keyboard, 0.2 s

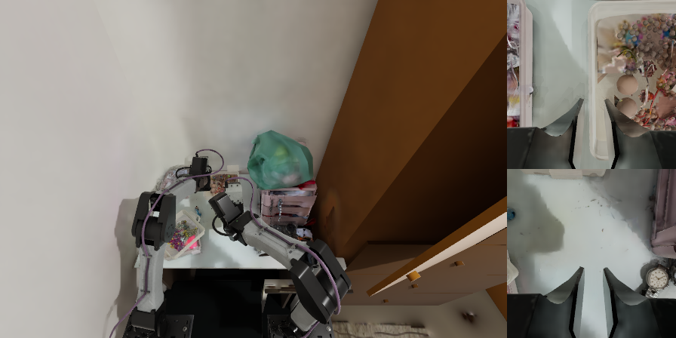R -63 729 440, -7 63 77, 100 0 9, 20. L -224 828 661, -5 72 69, 100 1 6, 21. Camera 866, 1 73 69, 100 -2 0

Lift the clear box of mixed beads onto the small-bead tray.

L> a1 r1 x4
